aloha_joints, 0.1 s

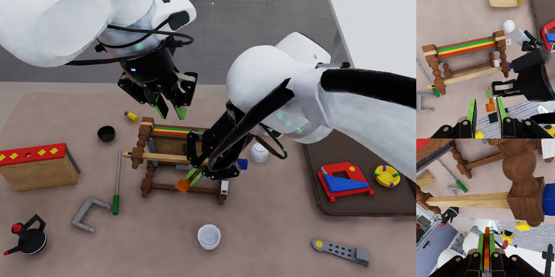R joints 32 -7 1 -127 46 119 33, 364 -8 176, -28 59 -76, -45 -78 -44, 10. L joints -46 -11 4 -108 -4 110 -27, 413 26 323, 11 -21 -97, -22 -96 18, 33. Camera 12 -52 743, 63 2 -78, 3 -100 0
[-0.795, -0.197, 0.064, -1.886, -0.066, 1.923, -0.472, 0.38, 0.567, -0.122, 0.025, -2.218, 0.805, 2.068, 0.582, 0.11]

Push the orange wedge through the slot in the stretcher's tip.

[-0.799, -0.171, 0.045, -1.850, -0.083, 1.929, -0.608, 0.38, 0.545, -0.132, -0.023, -2.213, 0.865, 1.986, 0.578, 0.00]
